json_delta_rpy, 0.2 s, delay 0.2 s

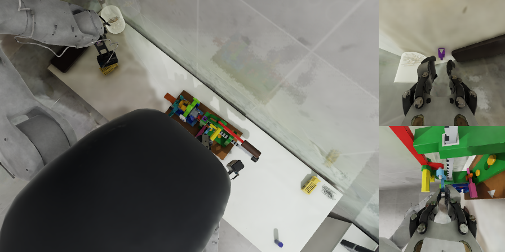R 286 6 110, 79 61 5, -2 11 -99, 7. L 320 570 46, 16 38 -91, -90 43 2, 24. Camera 156 -38 994, 14 12 -98, 65 -76 0

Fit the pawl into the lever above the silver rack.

{"right": {"position": {"x": -0.3, "y": 0.4, "z": 0.1}, "grip": 0.00}, "left": {"grip": 0.21}}
